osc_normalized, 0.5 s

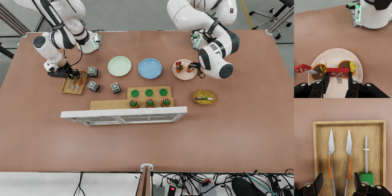R 340 -561 66, 8 -1 -100, -9 -100 0, 62. L 300 358 158, -63 -5 -78, 8 99 -13, 39. Camera 823 26 935, -33 -2 -94, 0 100 -2

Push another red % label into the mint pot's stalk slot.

[0.000, 0.000, 0.000, 0.000, 0.000, 0.000, -0.40, -0.105, -0.015, -0.036, 0.080, 0.088, 0.079, 0.34]
